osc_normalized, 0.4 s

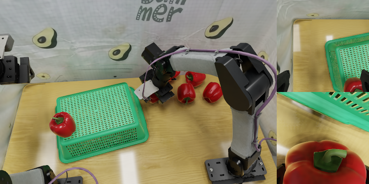R 328 -75 35, 7 19 -98, 83 53 16, 89. L 276 345 299, 44 -4 -89, -4 -100 2, 89. Camera -103 38 773, 51 -6 -86, -12 -99 0

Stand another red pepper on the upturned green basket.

[0.010, 0.003, 0.003, 0.004, -0.014, -0.003, -0.99, 0.000, 0.000, 0.000, 0.000, 0.000, 0.000, -1.00]
